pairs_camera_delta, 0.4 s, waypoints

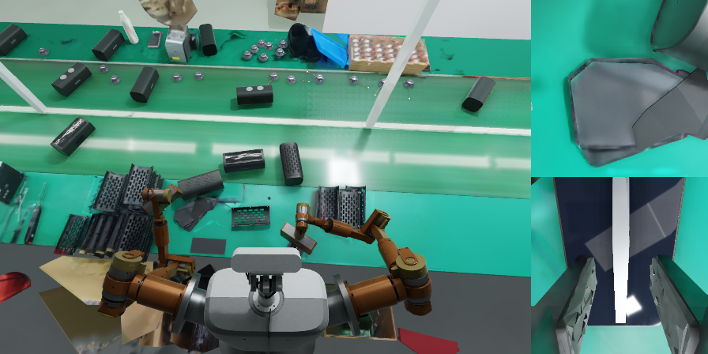R 142 316 1347, 2 46 89, -81 -51 28, 22. L -445 122 1379, 1 20 98, 77 -63 11, 84. Camera 1410, -1 -46 -89

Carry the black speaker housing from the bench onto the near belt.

R: position x=-4 y=-4 z=-5 rotation rx=+0.5 ry=-0.5 rz=+0.7 grip=-1 | L: position x=+0 y=+0 z=+0 rotation rx=+0.1 ry=+0.0 rz=+0.0
